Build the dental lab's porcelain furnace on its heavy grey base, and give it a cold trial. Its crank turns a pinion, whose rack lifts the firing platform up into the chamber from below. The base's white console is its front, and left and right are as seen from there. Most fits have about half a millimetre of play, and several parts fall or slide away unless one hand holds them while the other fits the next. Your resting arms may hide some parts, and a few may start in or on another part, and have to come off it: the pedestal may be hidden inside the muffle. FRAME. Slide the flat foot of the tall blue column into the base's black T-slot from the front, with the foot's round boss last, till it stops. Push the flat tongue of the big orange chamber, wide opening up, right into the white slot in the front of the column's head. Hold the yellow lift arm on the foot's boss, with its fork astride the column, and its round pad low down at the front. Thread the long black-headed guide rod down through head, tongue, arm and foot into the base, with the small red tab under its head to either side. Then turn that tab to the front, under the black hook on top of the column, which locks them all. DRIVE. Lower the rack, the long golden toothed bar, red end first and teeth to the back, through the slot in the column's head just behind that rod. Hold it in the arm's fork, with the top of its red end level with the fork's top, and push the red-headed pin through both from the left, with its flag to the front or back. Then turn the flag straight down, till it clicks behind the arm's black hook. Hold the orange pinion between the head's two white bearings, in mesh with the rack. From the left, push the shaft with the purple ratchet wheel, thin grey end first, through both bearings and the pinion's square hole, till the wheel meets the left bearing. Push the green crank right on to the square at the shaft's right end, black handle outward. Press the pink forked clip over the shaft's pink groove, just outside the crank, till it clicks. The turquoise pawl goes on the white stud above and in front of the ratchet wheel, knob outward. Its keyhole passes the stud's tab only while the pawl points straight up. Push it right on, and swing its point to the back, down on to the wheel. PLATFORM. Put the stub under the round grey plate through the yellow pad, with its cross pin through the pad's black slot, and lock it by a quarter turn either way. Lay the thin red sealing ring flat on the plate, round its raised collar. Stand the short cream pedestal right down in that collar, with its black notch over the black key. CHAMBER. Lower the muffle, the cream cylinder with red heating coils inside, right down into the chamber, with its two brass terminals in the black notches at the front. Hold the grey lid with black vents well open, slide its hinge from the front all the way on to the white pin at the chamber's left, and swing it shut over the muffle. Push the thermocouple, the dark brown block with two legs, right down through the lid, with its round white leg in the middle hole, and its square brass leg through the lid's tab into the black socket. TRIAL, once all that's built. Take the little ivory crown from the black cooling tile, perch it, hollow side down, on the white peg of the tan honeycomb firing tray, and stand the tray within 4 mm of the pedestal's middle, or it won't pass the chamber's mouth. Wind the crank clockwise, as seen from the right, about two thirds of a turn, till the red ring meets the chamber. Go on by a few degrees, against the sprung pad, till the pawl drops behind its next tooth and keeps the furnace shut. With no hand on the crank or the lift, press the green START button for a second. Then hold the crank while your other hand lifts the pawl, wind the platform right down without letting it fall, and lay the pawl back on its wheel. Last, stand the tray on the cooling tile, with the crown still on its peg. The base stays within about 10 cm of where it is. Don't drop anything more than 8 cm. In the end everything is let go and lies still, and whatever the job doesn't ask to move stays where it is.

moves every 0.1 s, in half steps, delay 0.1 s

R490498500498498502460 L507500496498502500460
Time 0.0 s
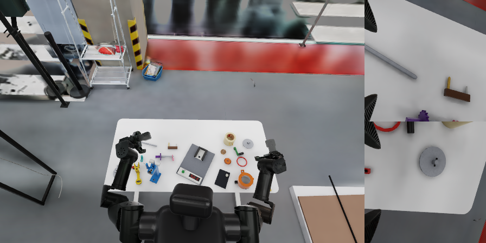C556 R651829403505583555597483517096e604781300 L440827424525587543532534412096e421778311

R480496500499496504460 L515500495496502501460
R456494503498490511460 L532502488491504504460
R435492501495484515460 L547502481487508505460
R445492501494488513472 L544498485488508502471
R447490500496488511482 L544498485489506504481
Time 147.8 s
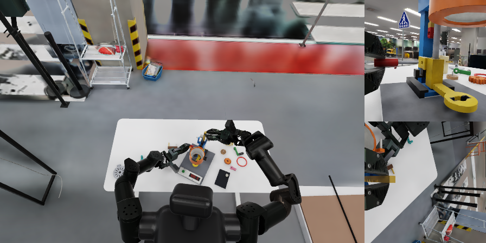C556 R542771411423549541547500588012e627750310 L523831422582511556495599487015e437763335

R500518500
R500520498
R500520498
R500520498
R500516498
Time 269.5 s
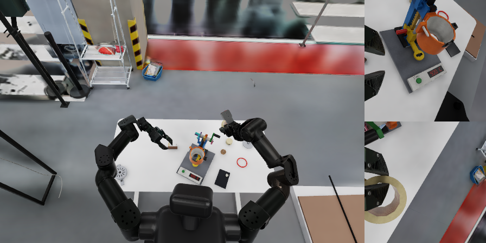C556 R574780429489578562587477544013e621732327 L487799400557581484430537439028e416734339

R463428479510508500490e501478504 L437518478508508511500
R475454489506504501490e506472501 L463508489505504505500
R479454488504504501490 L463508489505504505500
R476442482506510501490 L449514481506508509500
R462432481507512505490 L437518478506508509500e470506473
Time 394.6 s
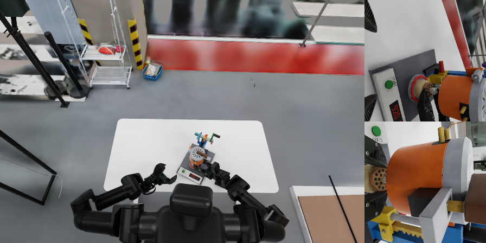C556 R529830391433534566570499571040e619775282 L493829376557557560573500432096e392756292

R500500500500500500512
R500498502500500500506
hold
R500496502
R500496502
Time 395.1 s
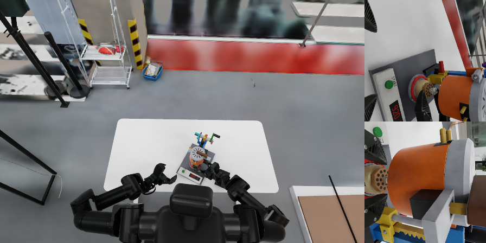C556 R529830391433534566570499572052e619775282 L493829376557557560573500432096e392756292

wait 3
R509494494 L500500500500500500460
R516490487 L500500500500500500460
R533482473 L500500500500500500460
R547474460500500498500 L500500500500500500460
R548478462 L500500500500500500460
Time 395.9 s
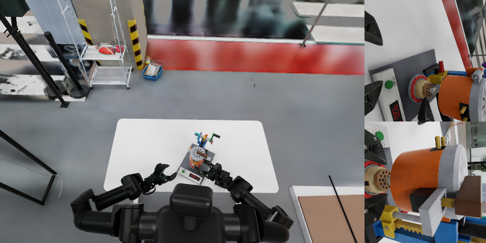C556 R533827387433534566570499572053e624771280 L493829376557557560573500432056e392756292

R552480475500496492500 L500500500500500500460
R563478488502492487500 L500500500500500500461
R572472494503492485500 L500500500500500500474
R546484495502496489500 L500500500500500500489
R539478502502494489500 L504504501498500502500
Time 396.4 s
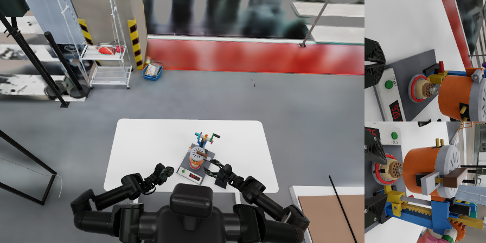C556 R548820383433538563566493575053e634756277 L493829376557557560573500432000e392757292

R547464509503492485500 L511506502495502505500
R561454521504492481500 L513504506495504505500
R537470513502494489500 L509498506
R528464519502498491500 L519502502495508507500
R527452525502498489500 L528510499490512512500
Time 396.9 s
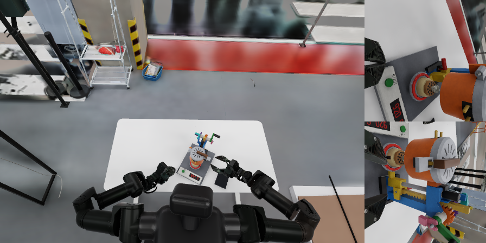C556 R558813385434545560561485578053e640744279 L495831376556561556571500430000e394758295

R531436535505496485500 L537504503490512512500
R521458522504498491500 L523502504493508507500
R515456524503498493500 L519498504494508509500
R516450529500498490500 L518504498491510514500
R520428541504496489500 L529496502493512514500
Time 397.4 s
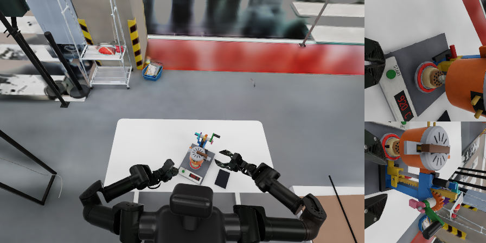C556 R563802391437550559558479579053e642736282 L501833375553572545564501423000e399762304

R511450526503498493500 L517496505496508509500
R516456527502496491500 L521496504493508507500
R521450533500492488500 L526504499488510513500
R525436544504492487500e494524520 L537500503488512513500
R515450534505494493500e493524516 L526498507493508507500
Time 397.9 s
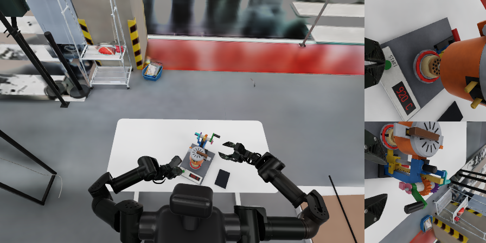C556 R568790398439557555551474582053e642734285 L508834374549581533557500418000e407764314

R506460529503498495500 L509496506
R505468526501498496500
R501464524504496497500
R502476518501498496500
R501480516
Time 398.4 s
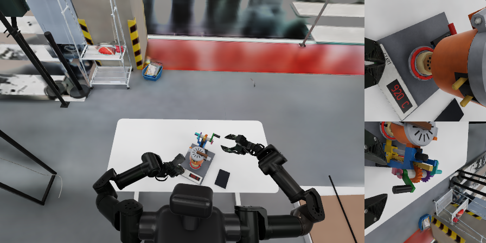C556 R570781404440559554547471583053e640738289 L510833375548582531555500416000e411764318

R498482513502498498500
R500488510
R502488510502498498500
R502490510
R502488510502500498500
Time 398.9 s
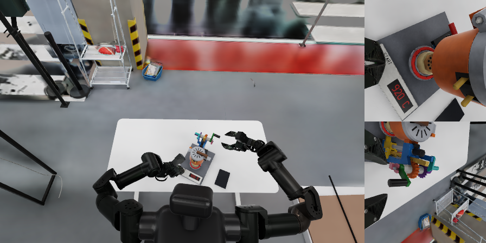C556 R570777406441560554545469584053e639739292 L510833375548582531555500416000e411764318

R499494506
R499498504
hold
hold
hold
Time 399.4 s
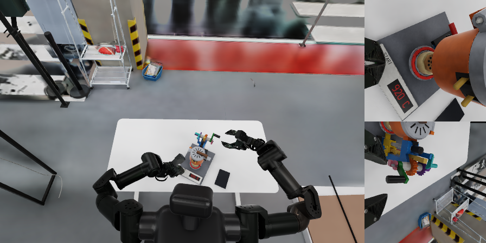C556 R570776407442560554545468584053e638740293 L510833375548582531555500416000e411764318

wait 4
R490512510498498500487
R482524520496498503487
R482516514496500503490
R484512513
R483512516
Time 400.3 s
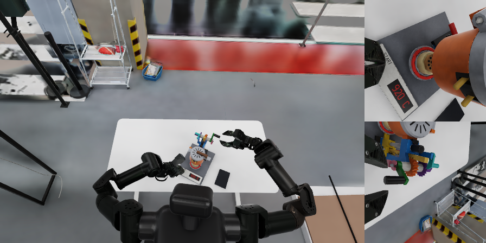C556 R568780410441561553544470584041e636744297 L510833375548582531555500416000e411764318

R480516514
R484512511
R488510511
R489510508
R491508508
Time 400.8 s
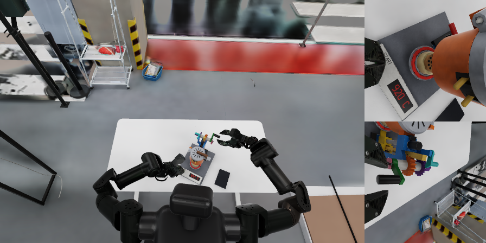C556 R564783413441561553544470585040e634748300 L510833375548582531555500416000e411764318

R491508508
R492508510500500502500
R495506507
R496500503
hold
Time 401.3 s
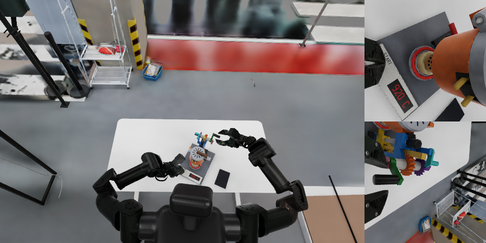C556 R563785415440561552544471585040e632749302 L510833375548582531555500416000e411764318

hold
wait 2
R500500500500500500460
R500500500500500500460
R500500500500500500471
R500500500500500500484
